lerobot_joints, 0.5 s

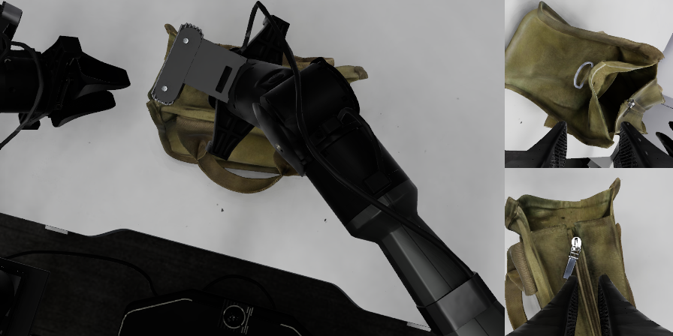R joints 50 104 -94 0 53 -34, 305 60 253, 32 42 -85, 95 -17 27, 13. L joints 10 72 -40 -61 59 3, 270 188 222, 37 -69 -62, 47 -44 76, 37. Camera 101 -28 863, 19 5 -98, 27 -96 0
{"right_j1.pos": 49.7, "right_j2.pos": 104.1, "right_j3.pos": -94.4, "right_j4.pos": 0.0, "right_j5.pos": 53.0, "right_j6.pos": -33.8, "right_grip.pos": 13, "left_j1.pos": 9.7, "left_j2.pos": 72.4, "left_j3.pos": -40.2, "left_j4.pos": -60.7, "left_j5.pos": 59.0, "left_j6.pos": 2.7, "left_grip.pos": 37}

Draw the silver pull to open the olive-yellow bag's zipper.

{"right_j1.pos": 51.1, "right_j2.pos": 107.7, "right_j3.pos": -97.1, "right_j4.pos": -0.6, "right_j5.pos": 52.6, "right_j6.pos": -35.4, "right_grip.pos": 12, "left_j1.pos": 10.2, "left_j2.pos": 75.1, "left_j3.pos": -40.6, "left_j4.pos": -63.4, "left_j5.pos": 58.7, "left_j6.pos": 3.4, "left_grip.pos": 37}
